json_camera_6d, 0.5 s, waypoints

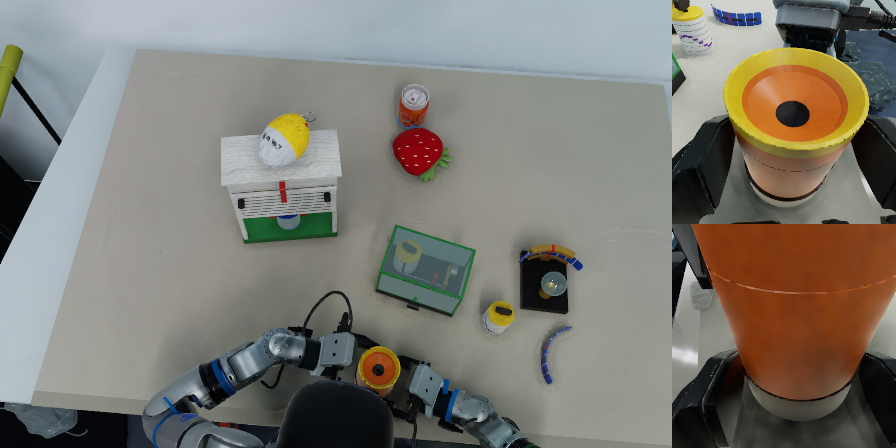R 77 270 1023, -88 -23 40, 40 -82 41, 71. L 64 243 974, 92 28 26, -15 88 -44, 68. Camera 1058, 1 -44 -90
{"right": {"position": [0.077, 0.270, 1.023], "rotation": [-0.237, -0.526, -0.817, 0.401, -0.819, 0.411], "gripper": 0.071}, "left": {"position": [0.064, 0.243, 0.974], "rotation": [0.354, -0.372, -0.858, -0.149, 0.884, -0.444], "gripper": 0.068}}

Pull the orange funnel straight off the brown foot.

{"right": {"position": [0.076, 0.272, 1.023], "rotation": [-0.237, -0.527, -0.816, 0.397, -0.819, 0.414], "gripper": 0.062}, "left": {"position": [0.065, 0.211, 0.910], "rotation": [0.347, -0.374, -0.860, -0.151, 0.883, -0.445], "gripper": 0.060}}
